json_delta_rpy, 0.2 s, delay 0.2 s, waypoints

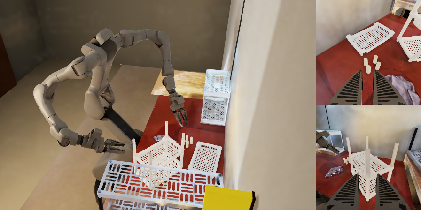R 272 -386 249, 80 45 -39, 49 -87 0, 50. L 521 112 131, 50 -40 -77, -62 -78 0, 31. Camera 886 -1467 1398, -28 78 -56, 94 34 0

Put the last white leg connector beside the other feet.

{"done": true}
